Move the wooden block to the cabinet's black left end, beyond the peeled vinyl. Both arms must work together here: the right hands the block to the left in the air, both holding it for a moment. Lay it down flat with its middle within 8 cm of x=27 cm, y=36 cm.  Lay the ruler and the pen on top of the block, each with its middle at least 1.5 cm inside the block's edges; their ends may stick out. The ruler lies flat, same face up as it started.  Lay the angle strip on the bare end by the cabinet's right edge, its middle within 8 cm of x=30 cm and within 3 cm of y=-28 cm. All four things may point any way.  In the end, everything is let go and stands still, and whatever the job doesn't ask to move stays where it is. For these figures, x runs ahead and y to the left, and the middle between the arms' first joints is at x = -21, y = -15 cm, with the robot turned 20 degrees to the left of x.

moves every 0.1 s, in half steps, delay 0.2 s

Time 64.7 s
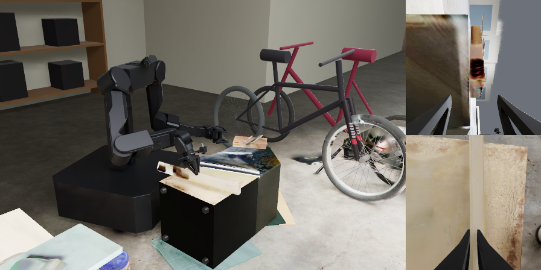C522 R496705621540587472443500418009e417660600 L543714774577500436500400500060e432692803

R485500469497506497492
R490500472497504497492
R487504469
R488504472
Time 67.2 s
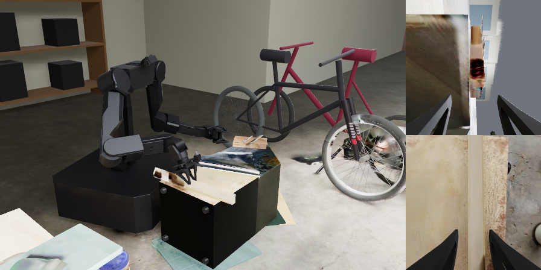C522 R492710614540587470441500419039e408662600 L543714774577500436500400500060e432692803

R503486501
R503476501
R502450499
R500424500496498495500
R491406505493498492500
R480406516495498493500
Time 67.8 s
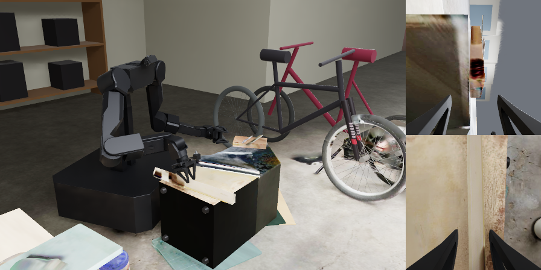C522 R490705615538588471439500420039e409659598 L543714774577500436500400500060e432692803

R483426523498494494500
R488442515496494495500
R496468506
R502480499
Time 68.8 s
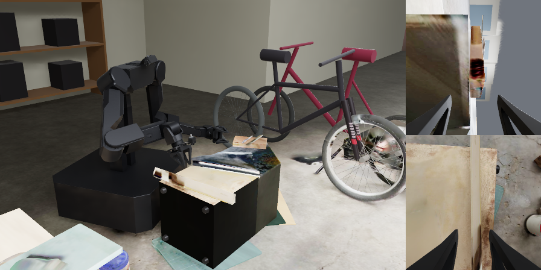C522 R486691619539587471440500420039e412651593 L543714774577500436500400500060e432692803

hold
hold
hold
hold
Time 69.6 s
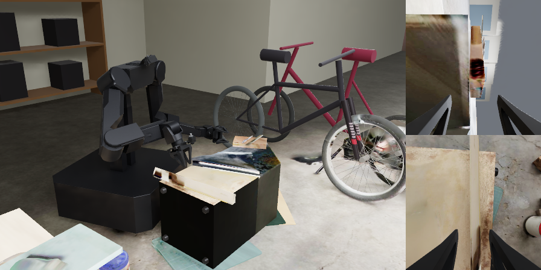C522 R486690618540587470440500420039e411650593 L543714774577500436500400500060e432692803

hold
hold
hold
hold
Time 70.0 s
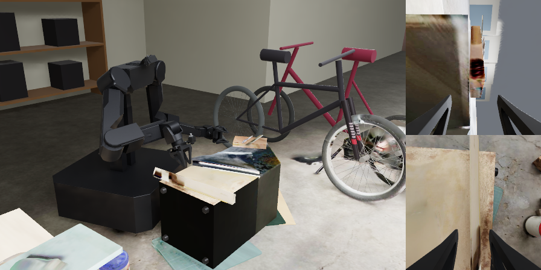C522 R486690618540587470440500420039e411650593 L543714774577500436500400500060e432692803

hold
hold
hold
hold
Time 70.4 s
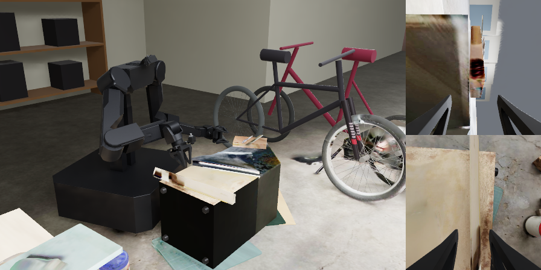C522 R486690618540587470440500420039e411650593 L543714774577500436500400500060e432692803

done
